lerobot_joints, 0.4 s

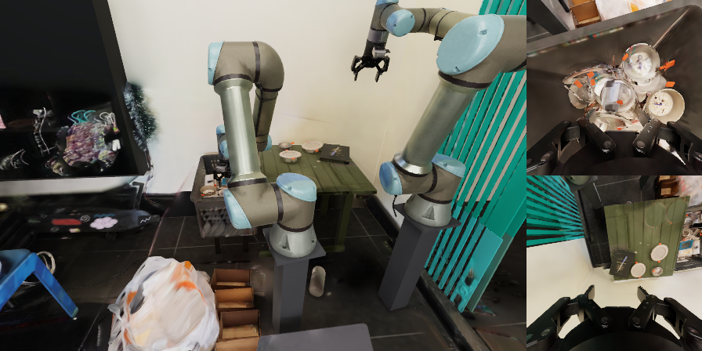R joints 80 -106 97 -99 -94 10, 460 -231 420, 30 -11 -95, 34 94 0, 88. L joints 90 -56 117 -151 -91 29, 526 405 -83, 0 0 -100, 46 89 0, 88. Camera -581 531 603, 84 -23 -49, -26 -96 0
{"right_j1.pos": 80.4, "right_j2.pos": -106.0, "right_j3.pos": 96.6, "right_j4.pos": -99.0, "right_j5.pos": -93.8, "right_j6.pos": 10.4, "right_grip.pos": 100, "left_j1.pos": 90.2, "left_j2.pos": -56.4, "left_j3.pos": 116.9, "left_j4.pos": -151.0, "left_j5.pos": -90.6, "left_j6.pos": 28.5, "left_grip.pos": 100}

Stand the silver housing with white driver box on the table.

{"right_j1.pos": 80.4, "right_j2.pos": -106.0, "right_j3.pos": 96.6, "right_j4.pos": -99.0, "right_j5.pos": -93.8, "right_j6.pos": 10.4, "right_grip.pos": 100, "left_j1.pos": 90.8, "left_j2.pos": -54.6, "left_j3.pos": 118.4, "left_j4.pos": -154.3, "left_j5.pos": -90.6, "left_j6.pos": 29.1, "left_grip.pos": 100}
